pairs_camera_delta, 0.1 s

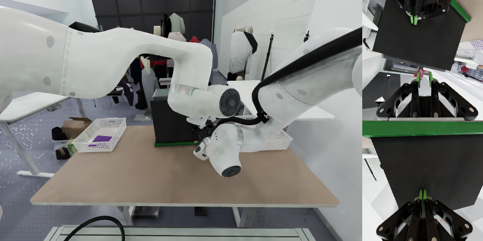R 91 12 799, -22 -45 86, -97 14 -18, 0. L 16 -105 686, -30 -17 94, -84 51 -17, 24. Camera 547, -4 -88 -47

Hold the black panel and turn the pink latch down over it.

R: position x=-1 y=-4 z=+9 rotation rx=+0.0 ry=-0.3 rz=-0.2 grip=+1 | L: position x=-6 y=+0 z=+0 rotation rx=+6.8 ry=+3.5 rz=+13.8 grip=-1
